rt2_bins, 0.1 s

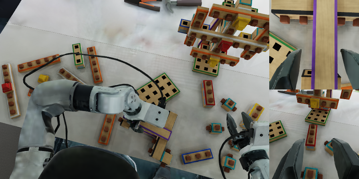R 296 -279 142, 90 29 -32, 30 -95 -1, 39. L 233 -31 75, -8 -37 -92, -99 17 1, 55. Camera 90 -33 687, 37 9 -92, 24 -97 0

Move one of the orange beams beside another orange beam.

0 128 128 128 128 128 128 134 132 137 139 126 125 130 84
